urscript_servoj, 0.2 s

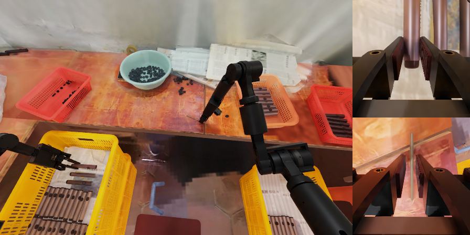R joints -28 79 98 -60 24 112 134, 618 -152 25, 7 15 -99, -92 39 -1, 14. L joints 85 67 -110 -83 -61 93 82, 371 547 -189, 1 -41 -91, -100 -3 0, 21. Camera 167 -51 751, 53 4 -85, 9 -100 0
servoj([-0.4894, 1.3736, 1.7180, -1.0526, 0.4154, 1.9562, 2.3363]) # right
rq_move(213) # right
servoj([1.4765, 1.1621, -1.9148, -1.4525, -1.0647, 1.6197, 1.4342]) # left
rq_move(192) # left

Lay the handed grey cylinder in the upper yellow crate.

servoj([-0.4957, 1.3798, 1.7114, -1.0401, 0.4119, 1.9401, 2.3328]) # right
rq_move(208) # right
servoj([1.4742, 1.1622, -1.9123, -1.4478, -1.0647, 1.6198, 1.4393]) # left
rq_move(255) # left
